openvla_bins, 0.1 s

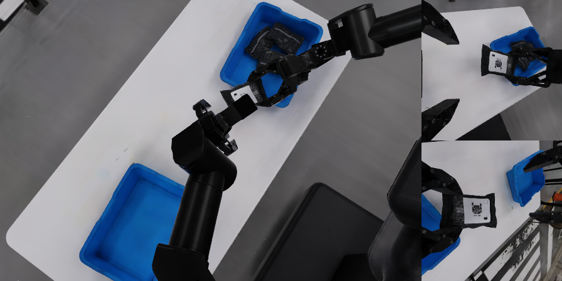R 130 -137 1220, -69 37 62, -44 -90 6, 63. L 25 -43 1139, 19 -14 97, 57 82 1, 104. Camera 1298, 0 -28 -96

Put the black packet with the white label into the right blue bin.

131 123 131 127 131 134 55 126 128 125 128 128 128 255
